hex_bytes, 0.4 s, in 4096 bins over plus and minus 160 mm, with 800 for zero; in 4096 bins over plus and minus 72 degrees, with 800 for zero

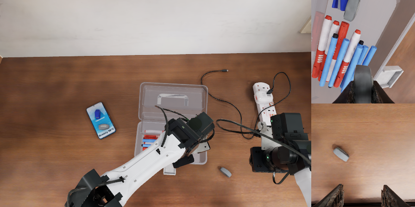R 303 701 150, 0 99 15, 100 0 -3, 38. L 56 758 192, -1 99 12, 31 12 -94, 15. Camera 878, -2 89 45, 100 2 0

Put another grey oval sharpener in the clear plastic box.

80080080080080080094D99C826B0F81B80C928FFF
